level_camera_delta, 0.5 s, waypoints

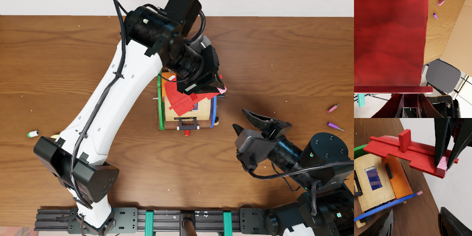R 150 520 170, -61 30 74, 37 -72 59, 40. L 97 495 244, 71 69 -13, 70 -69 19, 12. Camera 786, 0 95 32, 100 0 0

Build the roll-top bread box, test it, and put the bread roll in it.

R461502510524502522499 L525487504475492479488
